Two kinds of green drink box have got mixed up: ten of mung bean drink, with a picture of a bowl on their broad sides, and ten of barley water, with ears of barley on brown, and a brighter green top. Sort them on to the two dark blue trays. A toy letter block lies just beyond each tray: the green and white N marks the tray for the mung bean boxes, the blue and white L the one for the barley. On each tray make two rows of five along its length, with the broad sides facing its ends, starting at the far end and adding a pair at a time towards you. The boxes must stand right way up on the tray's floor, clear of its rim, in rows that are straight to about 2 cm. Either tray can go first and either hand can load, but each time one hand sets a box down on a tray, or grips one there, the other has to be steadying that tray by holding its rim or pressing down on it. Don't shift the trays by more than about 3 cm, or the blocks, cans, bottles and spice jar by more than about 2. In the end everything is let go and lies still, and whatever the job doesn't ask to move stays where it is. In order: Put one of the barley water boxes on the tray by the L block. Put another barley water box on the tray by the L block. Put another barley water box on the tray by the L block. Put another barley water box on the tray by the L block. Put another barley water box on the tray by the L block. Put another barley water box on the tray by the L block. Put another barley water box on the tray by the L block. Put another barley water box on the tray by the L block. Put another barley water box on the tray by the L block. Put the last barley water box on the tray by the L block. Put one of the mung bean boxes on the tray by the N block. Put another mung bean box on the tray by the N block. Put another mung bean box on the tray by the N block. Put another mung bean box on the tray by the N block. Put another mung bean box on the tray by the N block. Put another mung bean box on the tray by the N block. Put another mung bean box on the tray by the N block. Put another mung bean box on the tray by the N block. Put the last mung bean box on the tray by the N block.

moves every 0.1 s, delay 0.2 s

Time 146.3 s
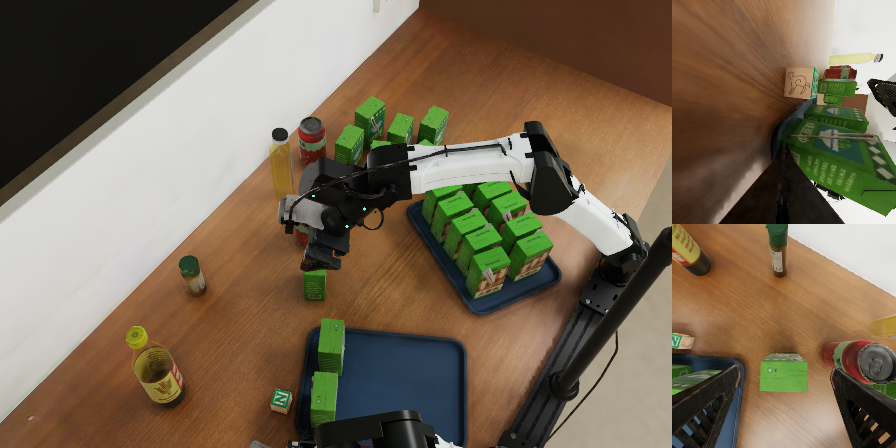C555 R482740404445584499505505600091 L489772334506545589507411544000

R505504499 L510518492490504498500
R502499500 L510518492490504498500
R501496500 L510518492490504498500
R500495500 L510518492490504498500
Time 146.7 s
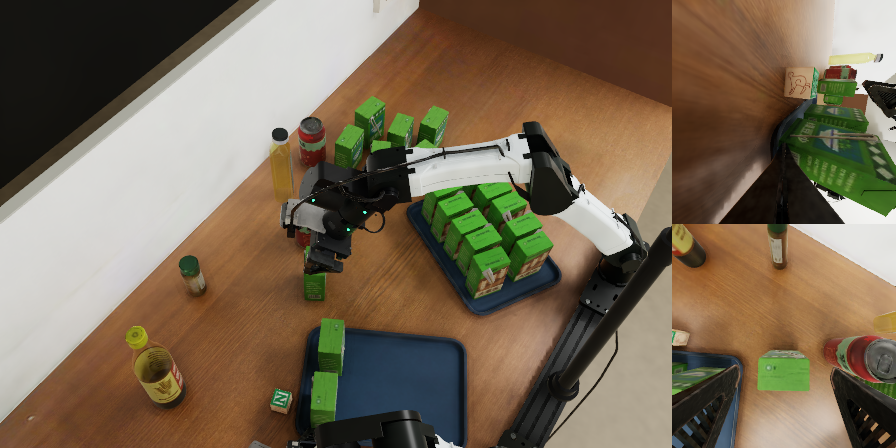C555 R484743404448585499505505600091 L489772334506545589507411544000

R500495500 L510518492490504498500
R500495500 L510518492490504498500
R500495500 L510518492490504498500
R500494500 L510518492490504498500
R500494500 L510518492490504498500
R500494500 L510518492490504498500
R500495500 L510518492490504498500
R500495500 L510518492490504498500
R500495500 L510518492490504498500
R500494500 L510518492490504498500
R500495500 L510518492490504498500
R500497500 L510518492490504498500
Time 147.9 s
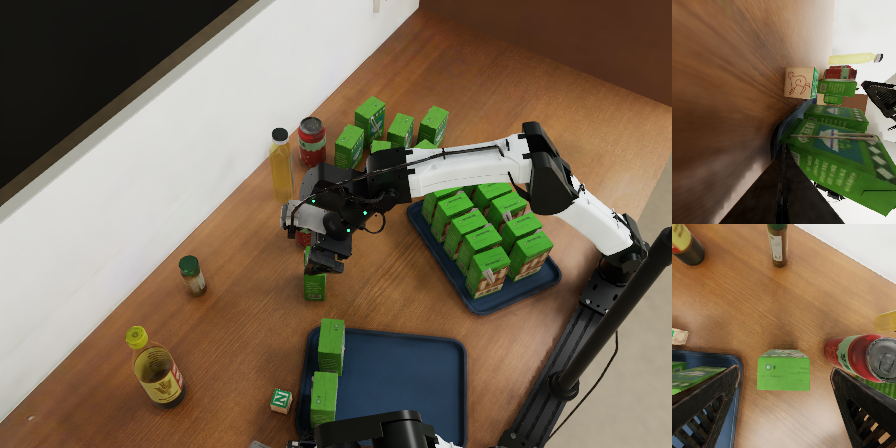C555 R484743404447585499505505600091 L489772334506545589507411544000

L510518492490504498500
L510518492490504498500
L510518492490504498500
L510518492490504498500
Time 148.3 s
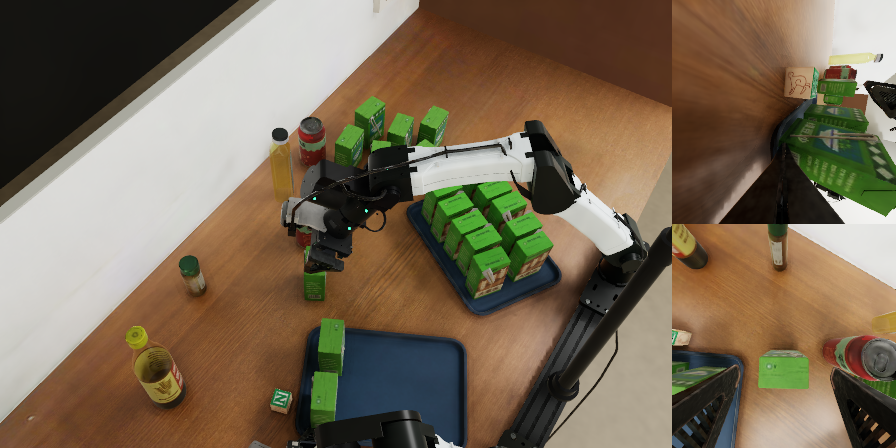C555 R484742404447585499505505600091 L489772334506545589507411544000

L510518492490504498500
R500505499500500501500 L510518492490504498500
R500510498500500502500 L510518492490504498500
R502530498500500500500 L510518492490504498500
R503548498500500498500 L510518492490504498500
R505548498500500496500 L510518492490504498500
R505541498500500496500 L510518492490504498500
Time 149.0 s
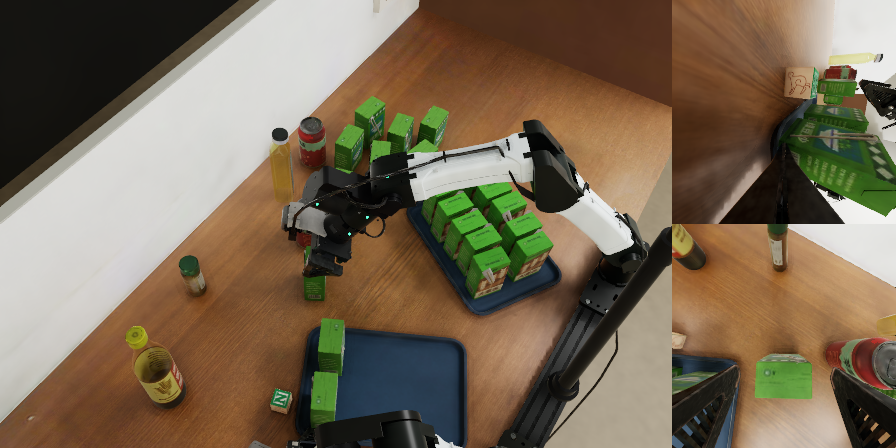C555 R483749404443582499505505600091 L489772334506545589507411544000

R502528498500500497500 L510518492490504498500
R503523498500500496500 L510518492490504498500
R503520498500500496500 L510518492490504498500
R502519498500500496500 L510518492490504498500
